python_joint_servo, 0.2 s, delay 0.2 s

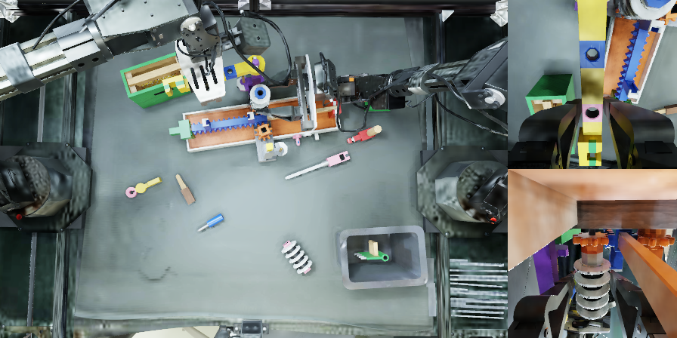R joints -43 32 37 -49 -78 16, 184 -15 93, -12 99 2, -99 -12 1, 40. L joints 28 17 -9 0 82 10, 204 95 149, -2 3 -100, -95 -30 1, 20. Camera -5 -7 717, 7 1 -100, 1 -100 0
right.servo_j([-0.745, 0.551, 0.639, -0.862, -1.360, 0.275])
right.gripper.move(0.040)
left.servo_j([0.493, 0.296, -0.153, -0.008, 1.437, 0.173])
left.gripper.move(0.020)

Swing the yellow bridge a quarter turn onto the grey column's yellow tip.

right.servo_j([-0.746, 0.550, 0.643, -0.866, -1.352, 0.276])
right.gripper.move(0.000)
left.servo_j([0.471, 0.286, -0.153, -0.014, 1.438, 0.053])
left.gripper.move(0.016)
